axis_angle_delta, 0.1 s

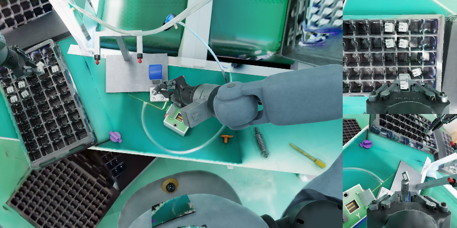R 406 -73 145, 50 44 -75, 83 1 56, 16. L 601 259 82, 1 -20 -98, 100 8 0, 17. Camera 154 -17 1129, 17 -6 -98, -33 -94 0

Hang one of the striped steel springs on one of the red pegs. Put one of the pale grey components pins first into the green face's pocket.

right position: 0.7 2.3 0.7; rotation: 0.70 0.26 -0.67 9.6; gripper: 0.1
left position: 0.0 0.0 0.0; rotation: 0.50 -0.29 -0.81 0.1; gripper: 0.8
